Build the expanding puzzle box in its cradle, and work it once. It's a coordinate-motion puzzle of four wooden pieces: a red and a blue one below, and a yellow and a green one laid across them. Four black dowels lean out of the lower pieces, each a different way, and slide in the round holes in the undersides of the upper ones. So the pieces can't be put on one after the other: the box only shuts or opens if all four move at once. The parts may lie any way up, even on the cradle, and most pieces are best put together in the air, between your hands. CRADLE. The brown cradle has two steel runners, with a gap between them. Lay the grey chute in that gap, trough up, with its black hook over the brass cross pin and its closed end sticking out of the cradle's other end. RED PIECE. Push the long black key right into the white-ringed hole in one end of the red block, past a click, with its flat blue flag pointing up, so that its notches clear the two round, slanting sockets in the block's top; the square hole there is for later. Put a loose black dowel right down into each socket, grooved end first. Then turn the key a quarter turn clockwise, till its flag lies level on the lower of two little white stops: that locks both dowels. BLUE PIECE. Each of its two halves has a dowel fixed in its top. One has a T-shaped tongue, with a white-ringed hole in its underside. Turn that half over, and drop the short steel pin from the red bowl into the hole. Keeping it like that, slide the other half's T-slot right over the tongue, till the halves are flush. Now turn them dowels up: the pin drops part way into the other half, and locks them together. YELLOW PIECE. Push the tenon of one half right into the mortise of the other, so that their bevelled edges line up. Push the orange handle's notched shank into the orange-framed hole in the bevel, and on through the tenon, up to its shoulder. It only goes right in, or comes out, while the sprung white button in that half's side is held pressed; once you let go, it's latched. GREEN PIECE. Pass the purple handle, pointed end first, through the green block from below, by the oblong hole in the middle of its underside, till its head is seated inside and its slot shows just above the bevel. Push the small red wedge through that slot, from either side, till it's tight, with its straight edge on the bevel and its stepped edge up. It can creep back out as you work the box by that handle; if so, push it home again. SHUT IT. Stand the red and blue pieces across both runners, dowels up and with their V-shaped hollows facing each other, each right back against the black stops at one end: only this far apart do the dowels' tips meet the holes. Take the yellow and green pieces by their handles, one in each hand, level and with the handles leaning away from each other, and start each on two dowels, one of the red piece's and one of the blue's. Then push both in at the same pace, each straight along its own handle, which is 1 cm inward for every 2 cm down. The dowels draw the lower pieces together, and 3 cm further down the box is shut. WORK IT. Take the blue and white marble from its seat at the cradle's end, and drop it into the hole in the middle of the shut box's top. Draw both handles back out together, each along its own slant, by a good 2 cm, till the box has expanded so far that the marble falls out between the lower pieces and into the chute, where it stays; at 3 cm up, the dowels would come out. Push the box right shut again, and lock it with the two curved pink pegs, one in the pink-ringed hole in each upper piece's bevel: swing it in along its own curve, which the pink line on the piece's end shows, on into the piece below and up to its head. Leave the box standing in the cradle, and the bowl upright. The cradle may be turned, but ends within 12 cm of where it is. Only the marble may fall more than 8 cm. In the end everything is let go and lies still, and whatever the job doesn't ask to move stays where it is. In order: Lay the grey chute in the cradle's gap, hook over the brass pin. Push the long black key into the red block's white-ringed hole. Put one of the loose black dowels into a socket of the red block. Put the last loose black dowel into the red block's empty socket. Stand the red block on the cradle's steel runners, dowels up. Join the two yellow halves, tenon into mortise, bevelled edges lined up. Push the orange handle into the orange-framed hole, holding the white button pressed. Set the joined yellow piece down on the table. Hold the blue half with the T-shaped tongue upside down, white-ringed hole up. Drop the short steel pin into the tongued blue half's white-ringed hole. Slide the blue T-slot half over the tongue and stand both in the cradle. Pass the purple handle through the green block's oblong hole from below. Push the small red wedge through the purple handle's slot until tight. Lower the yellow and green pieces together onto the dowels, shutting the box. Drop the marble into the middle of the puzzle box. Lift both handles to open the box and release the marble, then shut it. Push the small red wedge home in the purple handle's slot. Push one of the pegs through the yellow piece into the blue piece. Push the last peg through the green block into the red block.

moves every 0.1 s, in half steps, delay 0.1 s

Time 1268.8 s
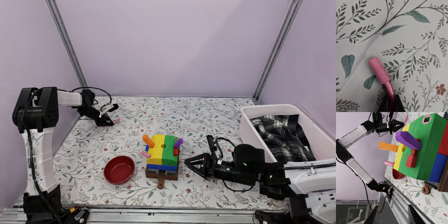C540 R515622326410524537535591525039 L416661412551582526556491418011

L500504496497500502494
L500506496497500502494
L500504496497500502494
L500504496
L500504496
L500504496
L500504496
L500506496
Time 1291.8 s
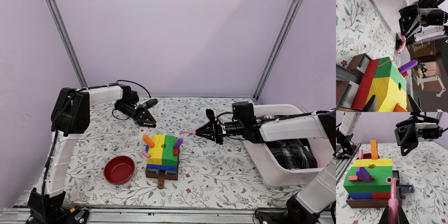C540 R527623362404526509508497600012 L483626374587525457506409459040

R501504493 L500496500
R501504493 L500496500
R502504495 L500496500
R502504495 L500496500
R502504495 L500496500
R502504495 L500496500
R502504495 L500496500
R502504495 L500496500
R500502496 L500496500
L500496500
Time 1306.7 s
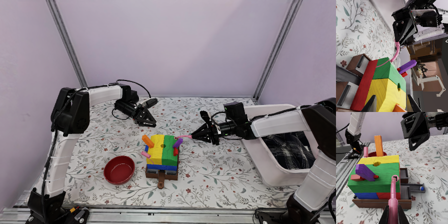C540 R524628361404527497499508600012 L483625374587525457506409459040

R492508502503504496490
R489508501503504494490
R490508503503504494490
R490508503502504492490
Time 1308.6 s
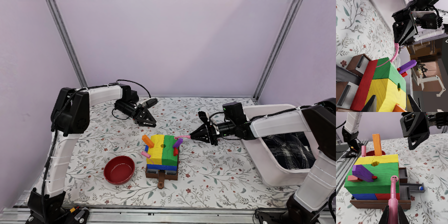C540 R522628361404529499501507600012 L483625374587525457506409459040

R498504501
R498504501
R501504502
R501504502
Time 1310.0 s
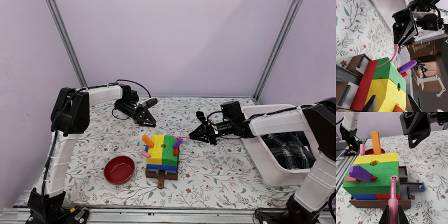C540 R521629362406534498501508600012 L483625374587525457506409459040

R500514496491502471490
R495516496490502466490
R494518494491502464490
R494520494493504463490
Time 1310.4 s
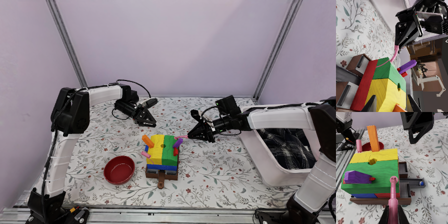C540 R519628362410544498502509600012 L483625374587525457506409459040

R494520494495504462490
R494522494495502459490
R493522495496500456490
R494528497493498456490
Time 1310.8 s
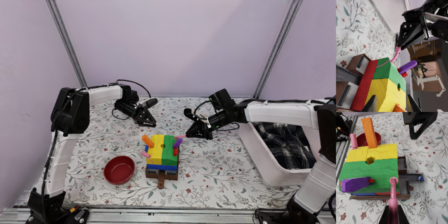C540 R517627361418558499505508600012 L483625374587525457506409459040

R494534497492496452490
R499542494492498461490
R501548493490498462490
R501556493489500460490
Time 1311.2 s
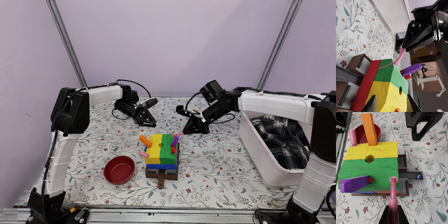C540 R514623362428570497504508600012 L483625374587525457506409459040

R495556496488502458490
R494558494487504457490
R493564492489506456490
R492566493490508453490
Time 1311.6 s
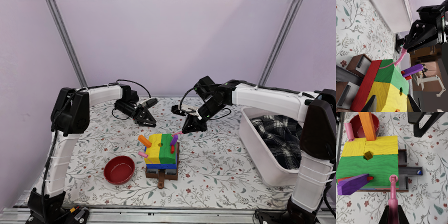C540 R513622362439579496504508600012 L483625374587525457506409459040

R500500500500500500490
R500500500500500500490
hold
R494498501
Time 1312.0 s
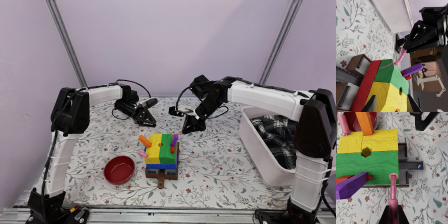C540 R513623362446584497506508600012 L483625374587525457506409459040

R495498503
R496500505
R497500506500502504490
R499502507499502507490
R499504507500502512490
R501508506499502514490
R500508504500502516490
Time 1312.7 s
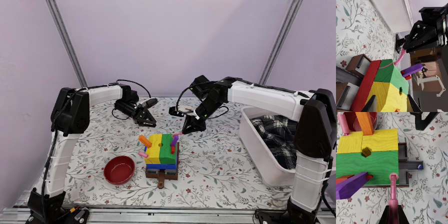C540 R513623362445584497505508600012 L483625374587525457506409459040

R497508504500500516490
R497506504498500517490
R496506505498500517490
R496506505499502519490
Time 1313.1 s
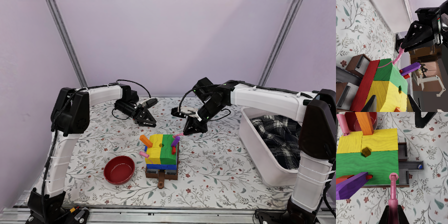C540 R514625362442582497505508600012 L483625374587525457506409459040

R496506505499502519490
R496506505498502522490
R494504506497502520490
R494504506498502522490
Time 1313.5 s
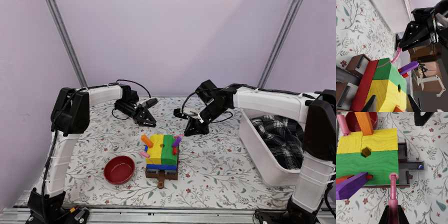C540 R516626362439579497505508600012 L483625374587525457506409459040

R491504505498502522490
R494504506498502522490
R494504506497502520490
R495504507499502519490
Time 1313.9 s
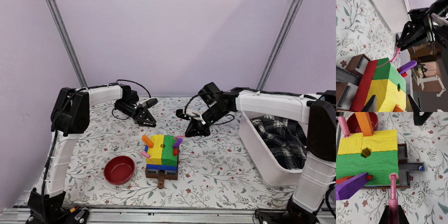C540 R516627362434575497505509599012 L483625374587525457506409459040

R494502506499500519490
R495500503499500519490
R495500503498500517490
R495500503498500517490
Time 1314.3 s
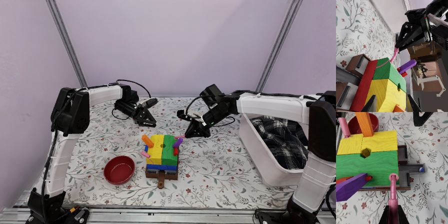C540 R516629362431572497505509599012 L483625374587525457506409459040

R495500503499500514490
R495498503498500513490
R493498504498500513490
R493498504497500511490
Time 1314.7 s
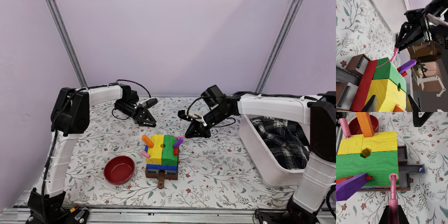C540 R517629362430571497505509600012 L483625374587525457506409459040

R493498504497500511490
R493498504497500511490
R493498504497500511490
R493498504497500511490
R493498504499500510490
R492498502500500509490
R492498502502500508490
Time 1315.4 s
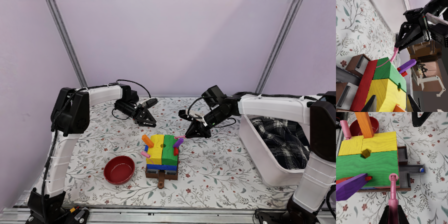C540 R517629362429570496506511599012 L483625374587525457506409459040

R493498504503498505490
R493498504503500505490
R491498505
R491498505
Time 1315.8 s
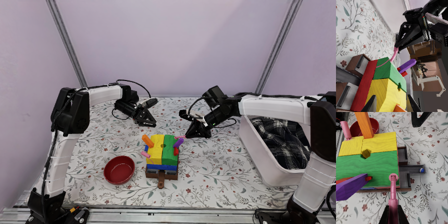C540 R517629362428569497506511599012 L483625374587525457506409459040

R491498505
R494498506
R491498505
R494498506
R493498504
R494498506
R493498504
R493498504
R493498504
R494498506
R489500501503498496490
R486502499501496490490
R484502500500496488490
R486504499500496484490
R485508497501498481490
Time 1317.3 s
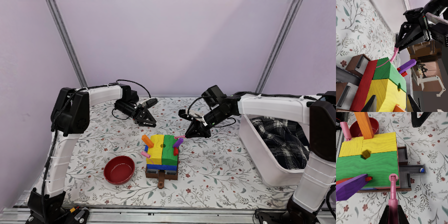C540 R517628362429570496506512599012 L483625374587525457506409459040

R485508497500498479490
R485510497502498478490
R485510497500498479490
R486510496502496478490
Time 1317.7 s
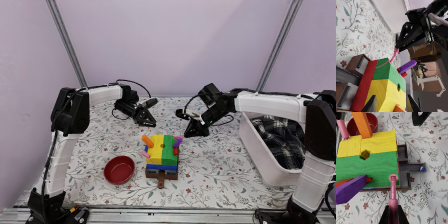C540 R515628362434575496507512599012 L483625374587525457506409459040

R486510496502496478490
R486510496501496477490
R486510496501498477490
R486512496501498477490
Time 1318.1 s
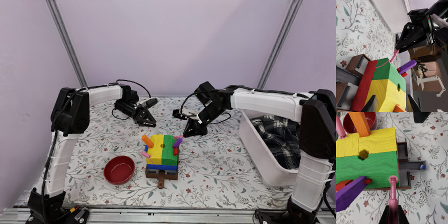C540 R514628362439579495507512599012 L483625374587525457506409459040

R486512496502498478490
R486512496500498479490
R489512497499498482490
R491512496499498487490
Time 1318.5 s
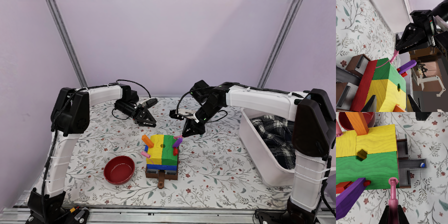C540 R513628362444583495508511599012 L483625374587525457506409459040

R494512497501498490490
R494512497502498492490
R494512497502498492490
R494512497502498492490
R494512497502498492490
R494512497501498493490
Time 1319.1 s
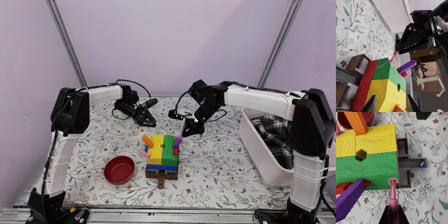C540 R513628362446584494508512599012 L483625374587525457506409459040

R494512497501498493490
R494512497499498494490
R496510497
R496510497
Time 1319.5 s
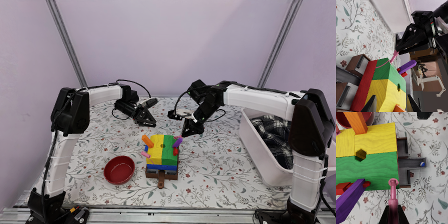C540 R513628362448585495508510599012 L483625374587525457506409459040

R496510497
R496510497
R497510502500498500490
R497508506500496504490
